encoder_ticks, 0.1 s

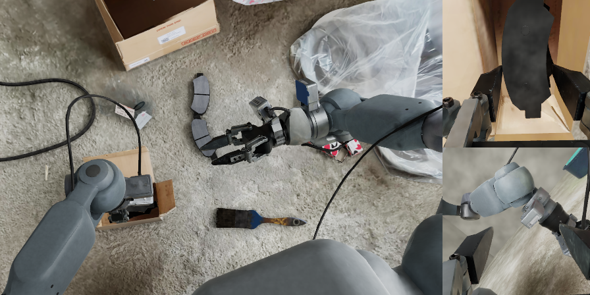R joints -25 48 -64 62 97 9 -79, 340 -35 291, 0 99 17, 66 13 -74, 66. L joints 37 -52 34 -87 36 31 66, 350 180 60, 1 0 -100, -97 23 -1, 47. Camera 108 32 1445, 20 -8 -98, -36 -93 0
1762,2597,1323,2749,3153,2155,1147,66,2465,1459,2437,1053,2458,2406,2797,47

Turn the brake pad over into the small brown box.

1762,2597,1323,2749,3153,2155,1147,68,2467,1451,2442,1061,2472,2413,2799,2
